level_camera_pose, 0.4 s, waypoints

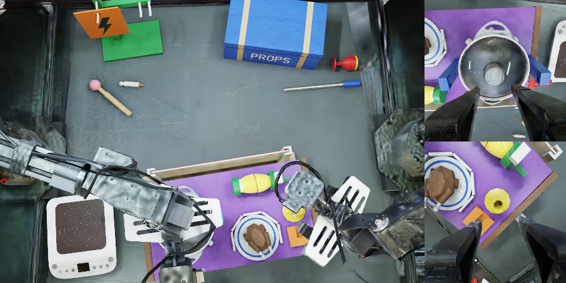R 177 743 20, -26 95 18, 58 1 81, 45. L -63 715 5, 2 99 -12, -99 0 -15, 39. Camera 949, -1 98 21, 100 1 0
R544686255474595518558501581045 L484679251502599488401500485039

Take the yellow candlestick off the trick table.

R540696257473595517558501582044 L484679251502599488401500485040
